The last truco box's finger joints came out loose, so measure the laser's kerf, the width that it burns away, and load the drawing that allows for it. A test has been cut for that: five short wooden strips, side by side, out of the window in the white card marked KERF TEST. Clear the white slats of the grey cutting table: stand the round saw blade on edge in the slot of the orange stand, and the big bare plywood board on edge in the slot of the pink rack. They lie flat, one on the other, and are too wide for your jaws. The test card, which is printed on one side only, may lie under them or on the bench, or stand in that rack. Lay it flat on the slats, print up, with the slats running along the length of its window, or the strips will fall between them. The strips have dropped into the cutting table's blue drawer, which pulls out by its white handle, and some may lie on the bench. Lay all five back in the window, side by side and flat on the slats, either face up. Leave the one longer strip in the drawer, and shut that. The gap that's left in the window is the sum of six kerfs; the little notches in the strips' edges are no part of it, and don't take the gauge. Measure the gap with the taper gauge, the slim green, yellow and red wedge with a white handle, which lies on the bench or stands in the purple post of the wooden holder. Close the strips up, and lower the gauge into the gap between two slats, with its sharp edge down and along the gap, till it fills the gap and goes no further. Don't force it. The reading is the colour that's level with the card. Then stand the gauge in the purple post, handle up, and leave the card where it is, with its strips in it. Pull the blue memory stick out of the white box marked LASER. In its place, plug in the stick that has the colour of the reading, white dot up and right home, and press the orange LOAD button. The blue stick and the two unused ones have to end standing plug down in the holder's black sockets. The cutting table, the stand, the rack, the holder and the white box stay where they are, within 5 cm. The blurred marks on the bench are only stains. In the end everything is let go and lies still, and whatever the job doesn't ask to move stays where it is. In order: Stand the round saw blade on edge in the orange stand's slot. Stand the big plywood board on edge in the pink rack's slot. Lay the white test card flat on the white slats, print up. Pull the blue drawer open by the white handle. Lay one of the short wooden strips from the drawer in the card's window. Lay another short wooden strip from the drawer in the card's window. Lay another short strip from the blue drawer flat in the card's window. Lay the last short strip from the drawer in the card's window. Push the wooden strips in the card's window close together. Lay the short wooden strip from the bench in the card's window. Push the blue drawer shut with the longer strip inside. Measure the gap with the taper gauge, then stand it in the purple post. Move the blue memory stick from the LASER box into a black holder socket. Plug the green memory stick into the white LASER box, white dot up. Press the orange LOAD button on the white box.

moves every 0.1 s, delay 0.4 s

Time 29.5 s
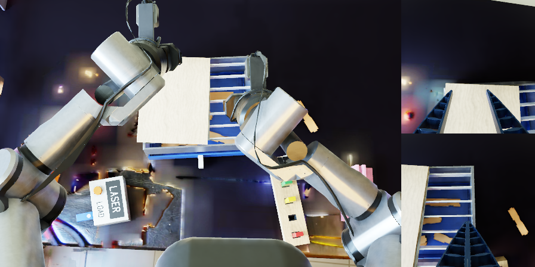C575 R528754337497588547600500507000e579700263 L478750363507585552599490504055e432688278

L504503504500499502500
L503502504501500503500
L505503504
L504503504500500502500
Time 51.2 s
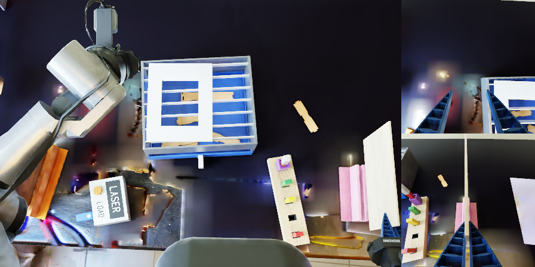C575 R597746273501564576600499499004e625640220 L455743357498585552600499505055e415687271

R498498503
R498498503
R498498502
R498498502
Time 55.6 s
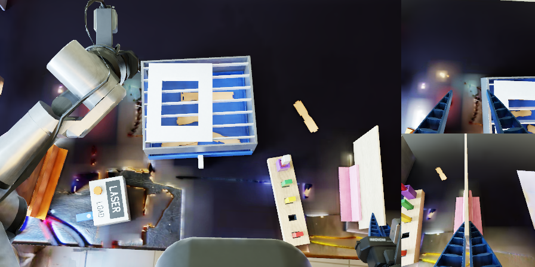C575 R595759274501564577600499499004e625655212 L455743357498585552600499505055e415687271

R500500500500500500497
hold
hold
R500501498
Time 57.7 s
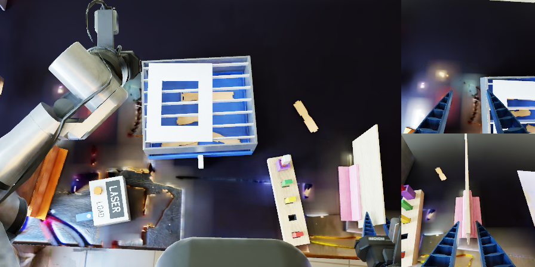C575 R595759275501563578600499499026e625657211 L457744355498585552600499506055e415687271

L513510485
L510508487498501500500
L511508487497501500500
L512509486497501500500e509511496
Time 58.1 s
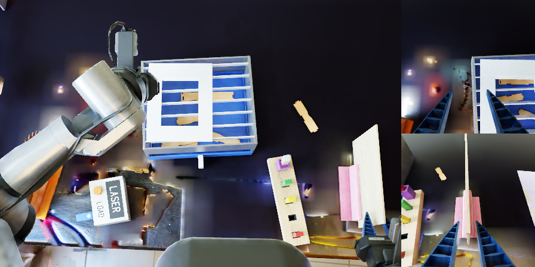C575 R595759275501563578600499499026e625657211 L465750345499588547600499503055e418691270

L509507489e508511496
L508506491
L506504493499500500500
L505504493
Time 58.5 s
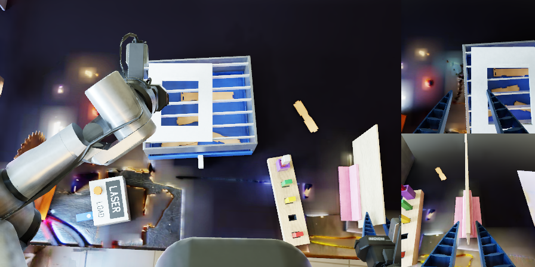C575 R595759275501563578600499499026e625657211 L470753340499589545600500502055e420693269

L505504494498501500500
L504504494
L504505494
L504504495e505507496
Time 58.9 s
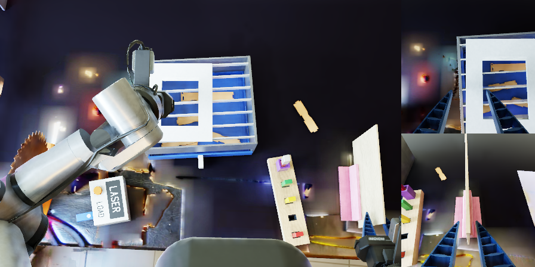C575 R595759275501563578600499499026e625657211 L472754337499590544600500502055e422696268

L503503496e505507496
L502501497
hold
hold
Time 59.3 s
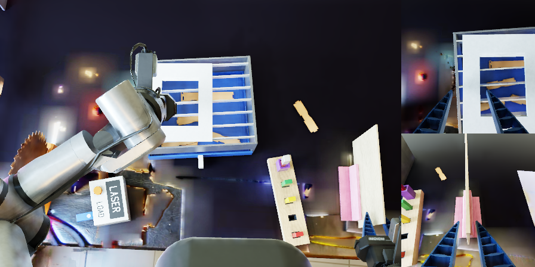C575 R595759275501563578600499499026e625657211 L473755335500590543600500501055e422697268

hold
hold
hold
hold
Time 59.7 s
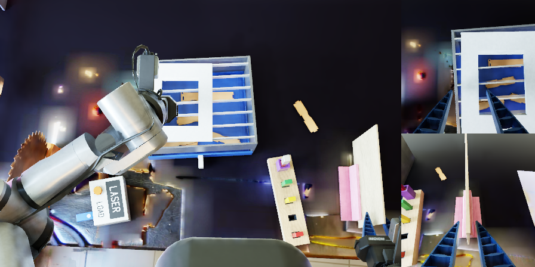C575 R595759275501563578600499499026e625657211 L474756335500590543600500501055e423698267

hold
L504504500
L507507499
L507507499
L504506499
L502506500
L501506500
L501506500e506507495
L500507500e506508494
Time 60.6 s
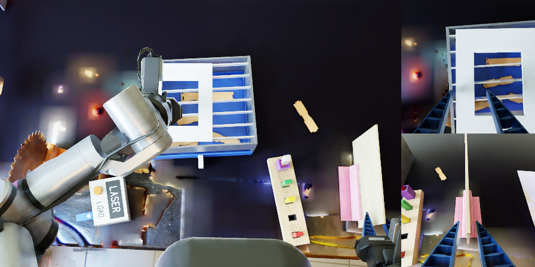C575 R595759275501563578600499499026e625657211 L476758334500590543600500501055e425699267

L500506499
L500504500
L501503500
L501503500500500500460
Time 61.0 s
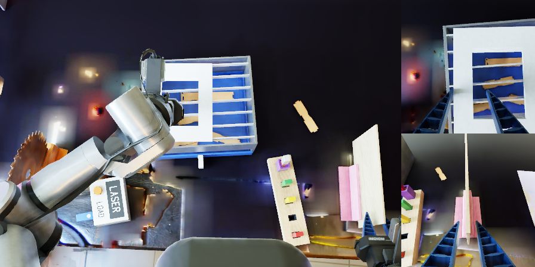C575 R595759275501563578600499499026e625657211 L477759334500590543600500501055e426701266

L500502500500500500460
L500501500500500500460
L500501500500500500469
L500501500500500500469
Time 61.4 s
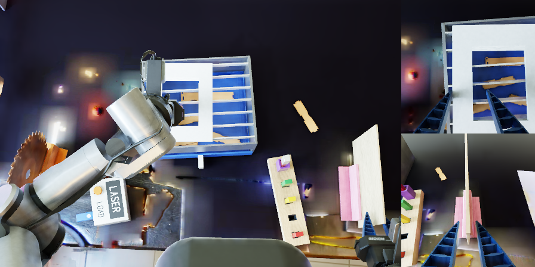C575 R595759275501563578600499499026e625657211 L477761334500590543600500501049e427702265

L500501500500500500469
hold
hold
hold
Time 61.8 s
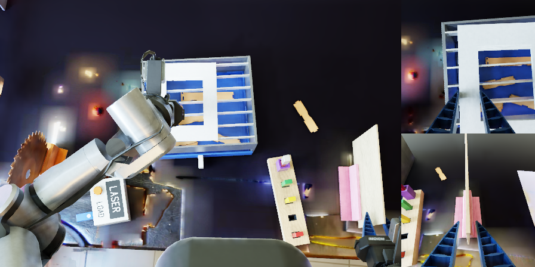C575 R595759275501563578600499499026e625657211 L477761334500590543600500501031e427701265

hold
R500499489 L501488499499500499490
R500498478 L502475498498500498490
R500499471 L504473498495498492490
R500499471 L505480496492498487490
R485497486504496501514 L505485495490497486490
R471495501508492502514 L505487495491496486490
R475496506507494502508 L503491497494497490490
R475496507507493501500 L502492496493498490490e487489503
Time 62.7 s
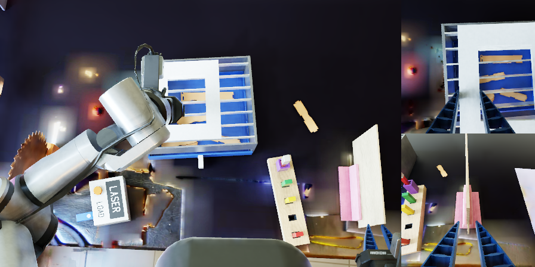C575 R595758267501562578600499499026e625656209 L479754332507593537600492503031e425698268

R469493510509491501500 L505490494491498488490e485486504
R474495509507494502500 L501490498494498492490
R475495511507494502500 L504490498495498491490
R471492515508492503500 L506489496493497488490
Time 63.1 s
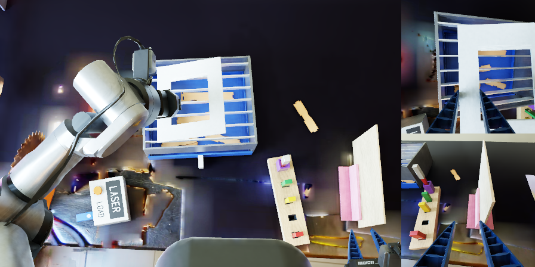C575 R586756266493555583600500509039e624660206 L482750329523594525596474508031e422696268

R475493514507493503500 L503491497493497490490e487488501
R477492517506495506500e497511497 L502492497494498491490e485485502
R474491521505495509500e497512499 L501491497494498491490
R474488525505495510500 L504491495494498490490
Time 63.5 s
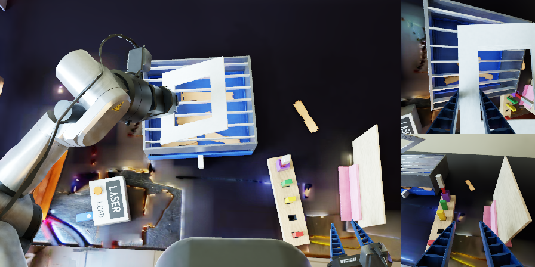C575 R575754270483546587598500519039e623666204 L484746327536592516591462514031e418693268

R484492516504497506500 L502494498497498494490
R484491518504497506500 L502495498497498493490e490490500
R479489523504496509500 L504492497495498490490e488489500
R475486528506495510500 L501492496494498491490
